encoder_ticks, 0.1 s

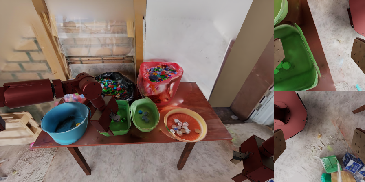R joints 148 -60 -90 -93 53 133 -42, 426 -384 130, -4 27 -96, 85 -49 -17, 74. L joints -26 84 20 -65 -114 64 53, 606 120 179, 2 -25 -97, -96 27 -9, 74. Base. Head 0 38. Camera 221 4 710, 78 1 -63, 0 -100 -2
3732,1365,1019,986,2655,3560,1576,74,1751,3005,2275,1303,749,2776,2650,74,0,0,2048,2048,2481

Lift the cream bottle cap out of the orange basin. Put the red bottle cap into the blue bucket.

3732,1365,1020,985,2655,3560,1576,74,1752,3005,2275,1303,749,2776,2650,74,10,3,2045,2048,2480
